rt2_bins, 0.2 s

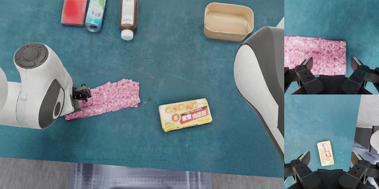R 324 -275 302, -4 -1 -100, -100 0 4, 85. L 378 203 32, 0 -1 -100, -29 96 -1, 80. Camera 105 -20 870, 34 0 -94, -1 -100 0

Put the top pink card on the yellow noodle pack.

0 128 123 128 128 128 128 0 128 128 126 128 128 128 15
